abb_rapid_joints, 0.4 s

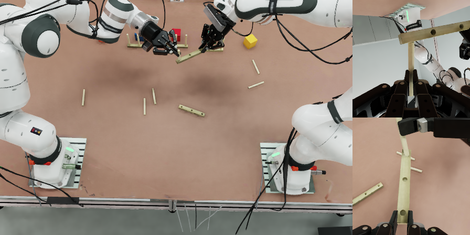R joints -41 31 78 -120 9 131 -92, 428 -119 242, -30 54 -79, 87 49 1, 17. L joints -17 29 -15 -104 -74 93 -35, 363 -7 293, -63 -77 -11, 74 -64 21, 8. Camera -315 0 1169, 40 -1 -91, 2 -100 2
T_ROB_R: MoveAbsJ [-41.0,31.4,77.8,-119.6,9.0,130.5,-92.0], vmax, fine, tool0;
T_ROB_R: g_MoveTo 16.9;
T_ROB_L: MoveAbsJ [-17.2,29.3,-15.0,-104.4,-74.2,92.6,-34.9], vmax, fine, tool0;
T_ROB_L: g_MoveTo 7.8;

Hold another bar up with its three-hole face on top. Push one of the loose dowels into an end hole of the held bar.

T_ROB_R: MoveAbsJ [-41.0,31.4,77.8,-119.6,9.1,130.3,-91.9], vmax, fine, tool0;
T_ROB_R: g_MoveTo 0.2;
T_ROB_L: MoveAbsJ [-17.3,29.2,-15.1,-105.0,-73.9,92.7,-34.4], vmax, fine, tool0;
T_ROB_L: g_MoveTo 0.0;
